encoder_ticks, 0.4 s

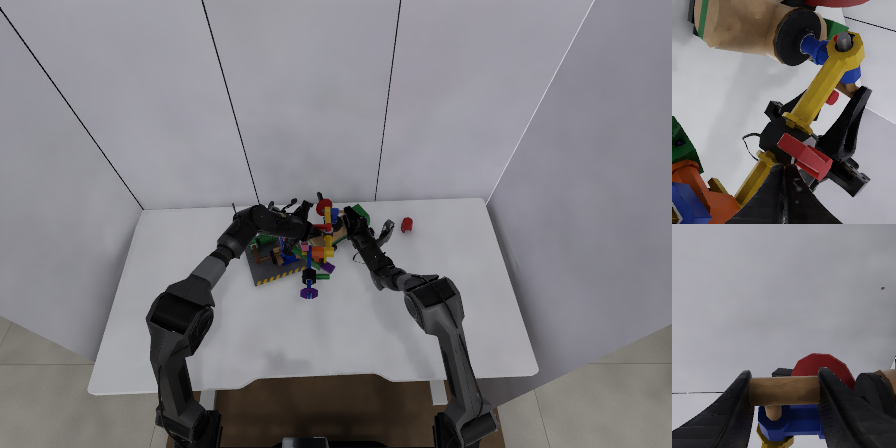R joints 25 135 -75 -4 -59 94, 544 -47 158, 88 46 6, 3 7 -100, 34. L joints -21 111 -95 -37 48 -54, 443 39 220, 32 -61 -72, 68 -38 63, 0. Camera -105 -28 1071, 56 1 -83, 2 -100 -1
2337,3584,1196,2004,1375,3121,34,1806,3308,966,1621,2596,1430,0

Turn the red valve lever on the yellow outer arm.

2337,3584,1196,2005,1375,3121,32,1831,3381,858,1629,2639,1425,0
